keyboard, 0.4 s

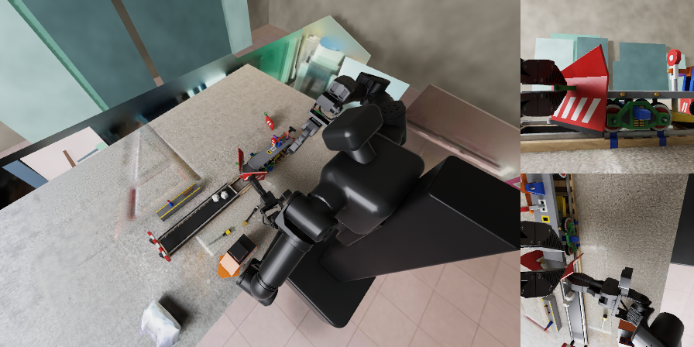R 138 731 566, -46 87 -18, -52 -43 -74, 26. L -54 902 520, -57 -1 82, 0 100 1, 7. Camera 996, -1 85 52, 100 1 0

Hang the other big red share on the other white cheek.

L> r1 s1 z14
